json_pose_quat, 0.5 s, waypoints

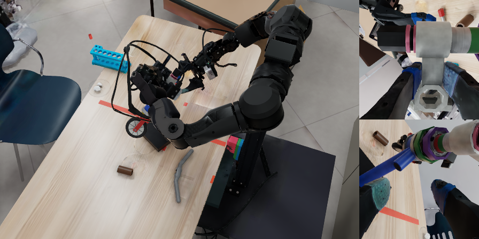R 305 -53 173, 31 95 -11, 52 -7 85, 43. L 346 -12 256, 0 -68 -73, 34 69 -64, 20. Camera -20 739 1240, 21 -52 -83, -93 -38 0
{"right": {"position": [0.305, -0.053, 0.173], "rotation": [0.078, -0.309, -0.676, -0.664], "gripper": 0.043}, "left": {"position": [0.346, -0.012, 0.256], "rotation": [0.062, 0.161, 0.917, -0.360], "gripper": 0.020}}

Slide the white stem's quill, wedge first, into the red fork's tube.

{"left": {"position": [0.350, -0.004, 0.249], "rotation": [0.062, 0.158, 0.918, -0.358], "gripper": 0.000}}
